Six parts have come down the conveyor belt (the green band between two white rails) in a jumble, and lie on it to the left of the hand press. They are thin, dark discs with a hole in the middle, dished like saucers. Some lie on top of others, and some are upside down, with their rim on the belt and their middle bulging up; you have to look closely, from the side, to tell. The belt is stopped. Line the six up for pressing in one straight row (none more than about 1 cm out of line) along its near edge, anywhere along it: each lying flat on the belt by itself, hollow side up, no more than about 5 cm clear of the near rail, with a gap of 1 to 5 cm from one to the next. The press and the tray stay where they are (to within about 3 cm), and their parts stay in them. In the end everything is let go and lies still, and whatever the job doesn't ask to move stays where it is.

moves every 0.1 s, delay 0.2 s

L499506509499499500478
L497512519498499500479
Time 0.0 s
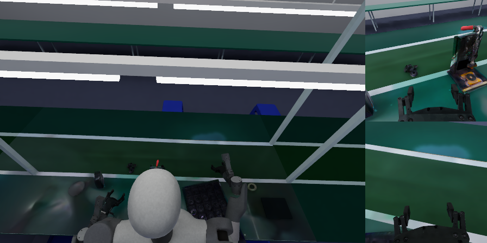C545 R574763404479556580596495528071e571758280 L416766350526525593596500474071e429727222

L496518531494496501486
L495523538490493501500
L498522542488492501500
L497522544487491502500
L498520545487491502500
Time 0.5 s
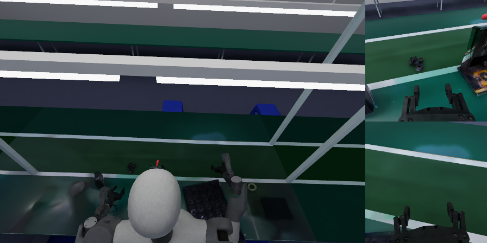C545 R574763404479556580596495528071e571758280 L412778365515541590599498485050e424737232

L498521545486490502500
L497521545486490502500
L497521546487491501500
L497518542491493501500
L498515538494495501500
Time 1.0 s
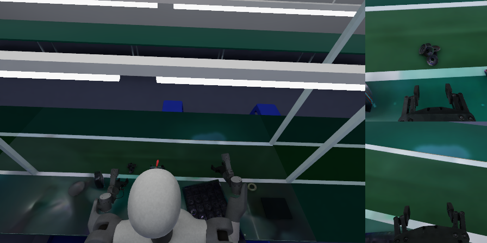C545 R574763404479556580596495528071e571758280 L408791386497565576600499504050e420754255

L499513527496497500500
L500509520
L500505510
L501502503
hold
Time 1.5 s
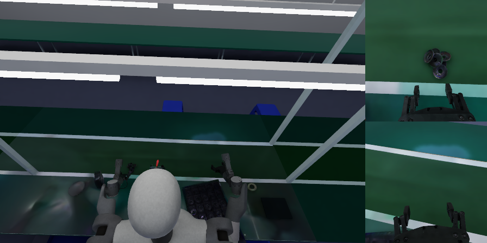C545 R574763404479556580596495528071e571758280 L407797398493569572600500509050e421760273

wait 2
L499501507497496496500
L498502514495492493500
L496499520493487487500
L497501519490483483500
L497499520489482482500
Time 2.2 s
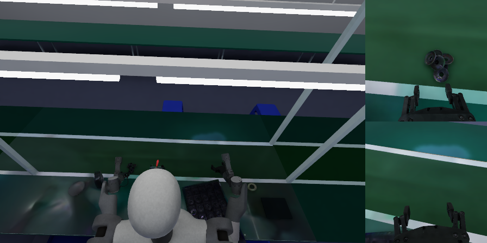C545 R574763404479556580596495528071e571758280 L406799401493576565598491520050e424761282

L498500520489482482500e479490541
L493505516486480481500e484488546
L494505518484478478500e501486556
L496505519484478477500e512482561
L498503521486479478500e513479558
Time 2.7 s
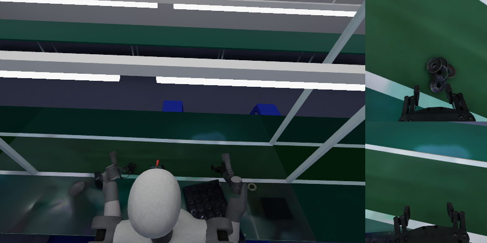C545 R574763404479556580596495528071e571758280 L404801408500587549581471552050e426758303

L501503521489482481500
L500505519490483483500
L502508516493489488500
L502509513497494493500e480488510
L499505506499497497500e482495501
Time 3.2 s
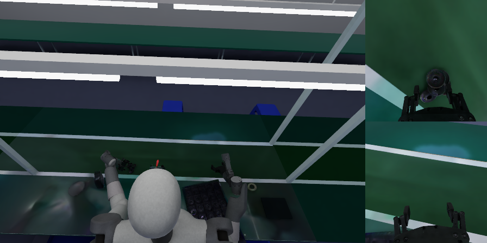C545 R574763404479556580596495528071e571758280 L404805417517593533549463579050e428750324

L495503499
hold
hold
hold
hold
